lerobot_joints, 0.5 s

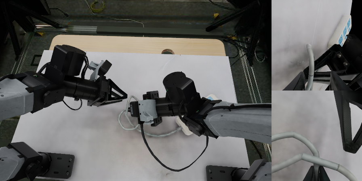R joints 46 99 31 32 -38 -48, 186 32 60, 0 89 -46, 91 19 36, 6. L joints -27 79 34 -9 44 -46, 215 69 96, 6 -81 -59, 3 -59 81, 30. Camera 53 -5 558, 37 6 -93, 7 -100 -3
{"right_j1.pos": 46.0, "right_j2.pos": 98.9, "right_j3.pos": 30.7, "right_j4.pos": 32.0, "right_j5.pos": -37.8, "right_j6.pos": -48.2, "right_grip.pos": 6, "left_j1.pos": -26.9, "left_j2.pos": 79.4, "left_j3.pos": 34.3, "left_j4.pos": -9.1, "left_j5.pos": 43.8, "left_j6.pos": -45.6, "left_grip.pos": 31}

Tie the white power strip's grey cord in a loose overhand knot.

{"right_j1.pos": 46.0, "right_j2.pos": 98.9, "right_j3.pos": 30.7, "right_j4.pos": 32.0, "right_j5.pos": -37.8, "right_j6.pos": -48.2, "right_grip.pos": 0, "left_j1.pos": -30.6, "left_j2.pos": 84.3, "left_j3.pos": 32.2, "left_j4.pos": 1.2, "left_j5.pos": 40.0, "left_j6.pos": -51.4, "left_grip.pos": 32}
